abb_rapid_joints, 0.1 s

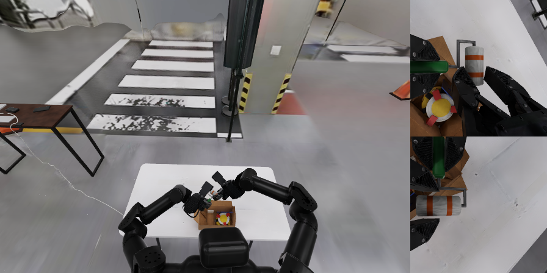R joints -91 -37 90 -103 -115 60 -31, 457 -22 242, 27 32 -91, 77 -64 1, 44. L joints -50 39 -49 -117 120 69 67, 411 35 230, 40 -34 -85, -64 -77 1, 19. Camera -52 58 1299, 70 1 -71, 3 -100 2
T_ROB_R: MoveAbsJ [-91.4,-37.2,89.6,-102.9,-114.8,59.7,-31.1], vmax, fine, tool0;
T_ROB_R: g_MoveTo 43.9;
T_ROB_L: MoveAbsJ [-49.9,38.8,-48.6,-116.8,120.2,69.0,66.8], vmax, fine, tool0;
T_ROB_L: g_MoveTo 18.9;

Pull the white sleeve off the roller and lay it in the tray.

T_ROB_R: MoveAbsJ [-90.6,-37.0,90.1,-102.4,-113.7,59.4,-30.5], vmax, fine, tool0;
T_ROB_R: g_MoveTo 41.8;
T_ROB_L: g_MoveTo 6.8;
